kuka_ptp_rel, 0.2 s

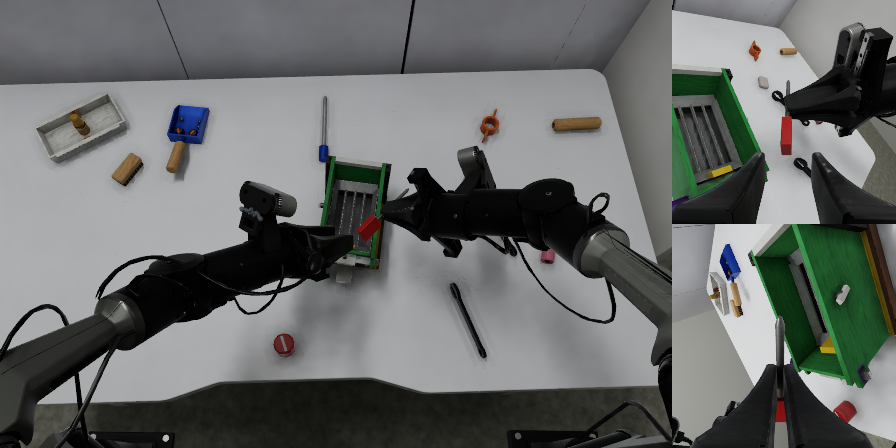R joints 14 93 -50 75 39 -9, 328 -75 167, 35 73 -58, -42 -43 -80, 4. L joints -34 87 -40 60 -25 -81, 278 7 187, 42 -80 -42, -55 -60 59, 33. Camera 9 2 853, 40 0 -92, -1 -100 -1

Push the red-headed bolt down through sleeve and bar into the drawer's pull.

R: PTP_REL {A1 0.02, A2 -0.01, A3 0.04, A4 -0.06, A5 -0.02, A6 0.11}
R: GRIP(0.0)
L: PTP_REL {A1 -0.05, A2 0.20, A3 0.14, A4 0.20, A5 -0.02, A6 -0.11}
